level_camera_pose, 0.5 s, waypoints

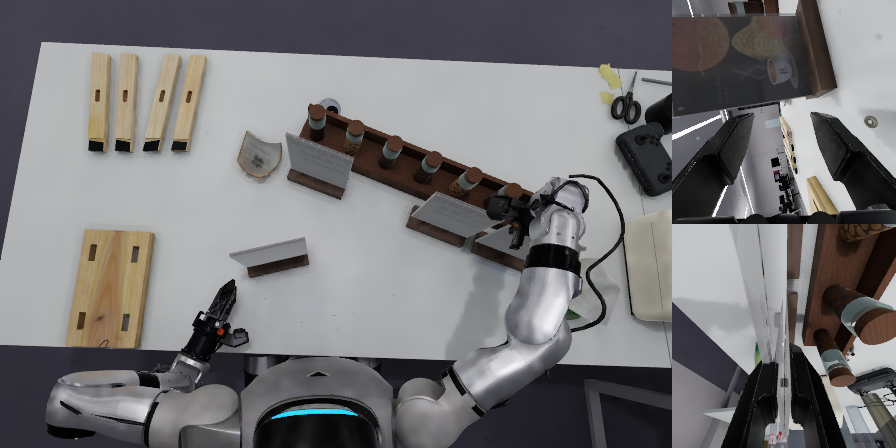R 364 691 137, 10 99 -6, 36 2 93, 6. L -161 771 33, 38 20 90, -14 98 -16, 55. Camera 849, 5 98 20, 100 -5 0
R591673284510599494536502593006 L460693258538520590486598484055

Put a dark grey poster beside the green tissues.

R591673285510599495536501593000 L460693258538520590486598484056
